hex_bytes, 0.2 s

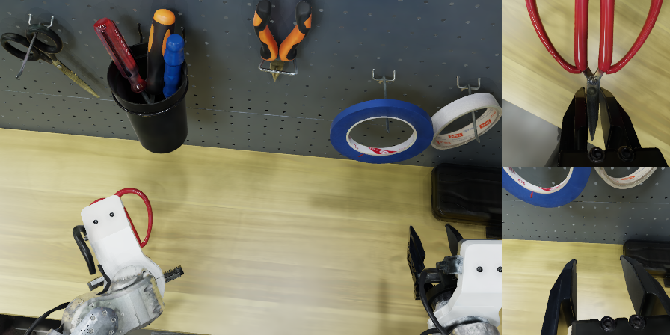R 215 637 168, -5 38 92, 100 1 5, 40. L -156 746 157, -17 90 39, 92 0 40, 12. Camera 826, 0 93 37, 100 0 0

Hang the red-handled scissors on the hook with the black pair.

80080080080080080085D8F576575A772B21906FFF
